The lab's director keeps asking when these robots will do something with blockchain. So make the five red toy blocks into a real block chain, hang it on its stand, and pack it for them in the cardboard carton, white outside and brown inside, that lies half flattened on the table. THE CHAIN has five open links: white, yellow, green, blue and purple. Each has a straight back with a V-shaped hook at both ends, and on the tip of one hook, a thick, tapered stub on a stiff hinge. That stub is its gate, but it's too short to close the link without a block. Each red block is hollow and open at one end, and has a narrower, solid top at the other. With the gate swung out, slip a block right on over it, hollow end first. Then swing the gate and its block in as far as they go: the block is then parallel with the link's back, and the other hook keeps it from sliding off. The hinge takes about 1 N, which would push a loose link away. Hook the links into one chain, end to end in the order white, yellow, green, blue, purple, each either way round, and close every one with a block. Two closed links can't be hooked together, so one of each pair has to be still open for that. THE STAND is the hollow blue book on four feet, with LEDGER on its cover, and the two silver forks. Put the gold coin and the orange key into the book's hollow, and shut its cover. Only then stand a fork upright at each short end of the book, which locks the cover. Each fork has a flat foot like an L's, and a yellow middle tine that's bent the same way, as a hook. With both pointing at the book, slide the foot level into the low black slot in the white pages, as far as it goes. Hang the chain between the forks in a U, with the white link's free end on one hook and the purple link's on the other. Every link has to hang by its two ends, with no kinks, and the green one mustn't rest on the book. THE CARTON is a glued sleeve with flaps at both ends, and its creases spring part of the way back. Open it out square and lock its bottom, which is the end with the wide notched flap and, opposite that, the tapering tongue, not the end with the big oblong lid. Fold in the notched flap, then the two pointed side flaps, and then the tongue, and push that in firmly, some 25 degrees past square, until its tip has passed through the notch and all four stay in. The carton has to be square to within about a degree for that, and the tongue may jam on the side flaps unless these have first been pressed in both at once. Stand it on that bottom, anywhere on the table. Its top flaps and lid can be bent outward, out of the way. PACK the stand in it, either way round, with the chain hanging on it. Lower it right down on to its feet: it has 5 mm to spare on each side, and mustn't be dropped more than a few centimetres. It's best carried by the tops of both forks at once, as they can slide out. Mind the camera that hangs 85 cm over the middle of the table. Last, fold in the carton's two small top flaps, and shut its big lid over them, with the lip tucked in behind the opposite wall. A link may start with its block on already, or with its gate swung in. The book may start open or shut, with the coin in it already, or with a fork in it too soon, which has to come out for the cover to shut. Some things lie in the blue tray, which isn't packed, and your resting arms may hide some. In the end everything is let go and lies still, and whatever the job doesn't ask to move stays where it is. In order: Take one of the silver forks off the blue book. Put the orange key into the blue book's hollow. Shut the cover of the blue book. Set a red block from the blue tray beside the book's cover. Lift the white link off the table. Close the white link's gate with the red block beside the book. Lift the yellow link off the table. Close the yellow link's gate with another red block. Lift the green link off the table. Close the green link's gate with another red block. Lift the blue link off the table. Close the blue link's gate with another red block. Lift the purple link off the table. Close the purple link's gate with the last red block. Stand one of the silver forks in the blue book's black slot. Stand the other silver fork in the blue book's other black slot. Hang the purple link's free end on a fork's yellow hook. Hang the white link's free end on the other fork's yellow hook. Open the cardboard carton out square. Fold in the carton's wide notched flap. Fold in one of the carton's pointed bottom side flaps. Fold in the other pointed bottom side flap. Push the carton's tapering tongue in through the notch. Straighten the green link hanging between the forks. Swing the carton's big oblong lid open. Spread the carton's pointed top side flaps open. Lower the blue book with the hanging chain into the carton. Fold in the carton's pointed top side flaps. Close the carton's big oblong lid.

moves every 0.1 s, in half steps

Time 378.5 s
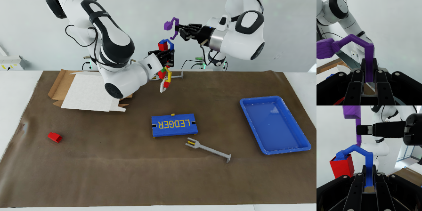C554 R520633422561513578579488440014e413599466 L523618444422512562563511577013e615585510

L464514454
L462508452
L462506452
L462504454
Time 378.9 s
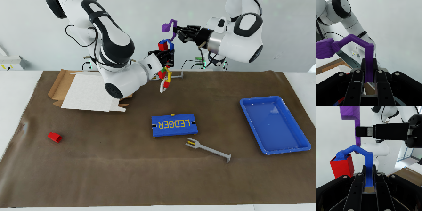C554 R520633422561513578579488440014e413599466 L521618441422512562563511577013e614585508

L464502456
L468502462
L470500462
R502498504 L468496462
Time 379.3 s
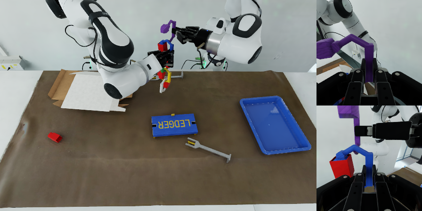C554 R519634422562513577579488439014e413599466 L520618440422512562563511577013e613585506

R504498504 L466492462
R504498506 L466490460
R504498506 L466490462
R506500508 L466492462
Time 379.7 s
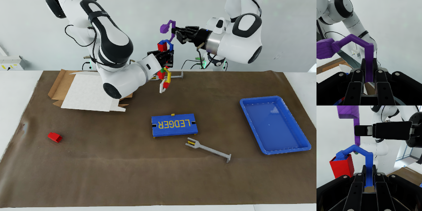C554 R519633421562514577578488439014e412599466 L519618439422513562563510577013e613585505

R506500508 L468492464
R506500510 L468492464
R508500510 L468492464
R508500510 L468492464
R508500508 L468494464
R508500508 L468494464
R508502508 L470494464
